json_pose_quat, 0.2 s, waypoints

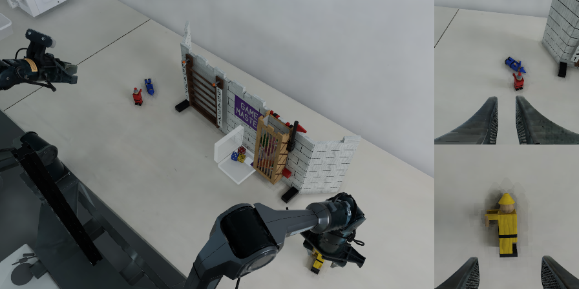R 330 -426 73, -1 0 -100, 22 -98 0, 53. L 185 351 290, 78 23 -58, 28 -96 0, 17. Camera -108 -512 1010, 43 43 -79, 70 -71 -1
{"right": {"position": [0.330, -0.426, 0.073], "rotation": [0.002, 0.994, 0.110, -0.003], "gripper": 0.053}, "left": {"position": [0.185, 0.351, 0.290], "rotation": [0.066, -0.879, -0.125, -0.454], "gripper": 0.017}}

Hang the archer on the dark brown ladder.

{"right": {"position": [0.331, -0.423, 0.038], "rotation": [0.002, 0.992, 0.124, -0.003]}, "left": {"position": [0.185, 0.352, 0.290], "rotation": [0.065, -0.879, -0.126, -0.454], "gripper": 0.018}}
